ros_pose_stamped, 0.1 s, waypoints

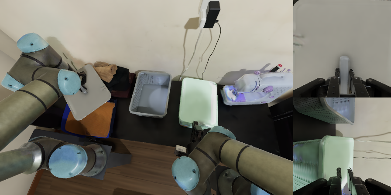R 239 -149 196, 92 -5 -40, 40 -1 92, 14. L 340 460 249, 0 -1 -100, -74 67 -1, 18. Camera 70 10 835, 40 14 -91, 16 -98 -8
right_pose: {position: {x: 0.2387, y: -0.1485, z: 0.1964}, orientation: {x: 0.603, y: 0.580, z: 0.375, w: 0.400}}
right_gripper: {position: 0.0136}
left_pose: {position: {x: 0.3402, y: 0.4603, z: 0.2486}, orientation: {x: 0.408, y: -0.913, z: 0.005, w: 0.000}}
left_gripper: {position: 0.0180}

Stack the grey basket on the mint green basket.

right_pose: {position: {x: 0.2697, y: -0.0741, z: 0.1874}, orientation: {x: 0.613, y: 0.635, z: 0.327, w: 0.339}}
right_gripper: {position: 0.0131}
left_pose: {position: {x: 0.3404, y: 0.4605, z: 0.2491}, orientation: {x: 0.408, y: -0.913, z: 0.005, w: 0.001}}
left_gripper: {position: 0.0002}
